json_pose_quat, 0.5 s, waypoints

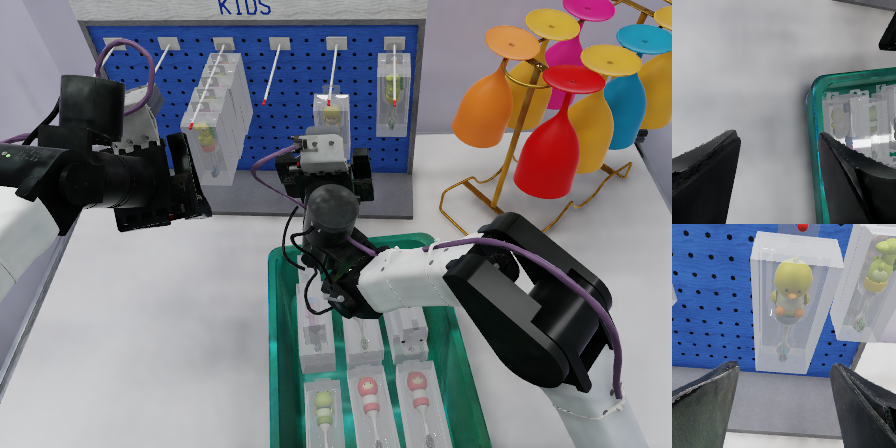R 472 40 208, 98 -1 18, -3 -100 7, 66. L 339 227 240, 67 -19 -72, 1 -96 27, 59. Camera -122 -4 751, 65 5 -76, 2 -100 -4
{"right": {"position": [0.472, 0.040, 0.208], "rotation": [0.031, 0.640, 0.017, 0.767], "gripper": 0.066}, "left": {"position": [0.339, 0.227, 0.240], "rotation": [0.124, 0.925, 0.054, 0.356], "gripper": 0.059}}

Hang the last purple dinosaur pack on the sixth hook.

{"right": {"position": [0.401, -0.012, 0.242], "rotation": [0.016, 0.669, 0.005, 0.743]}, "left": {"position": [0.346, 0.193, 0.223], "rotation": [0.094, 0.939, 0.061, 0.324]}}
